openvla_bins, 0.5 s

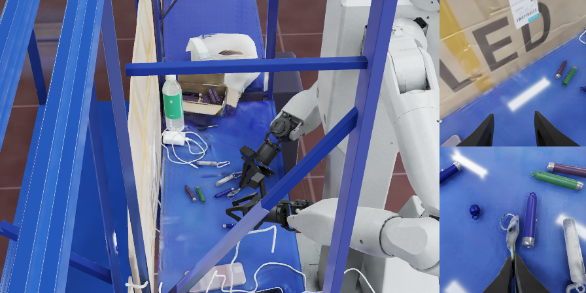R 71 117 2157, -60 80 4, -65 -52 56, 3. L 36 168 1917, -86 -5 51, 48 -39 78, 37. Camera 1564, 0 -74 -68

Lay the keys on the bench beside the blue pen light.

129 139 129 130 128 127 0 128 128 128 128 128 128 108
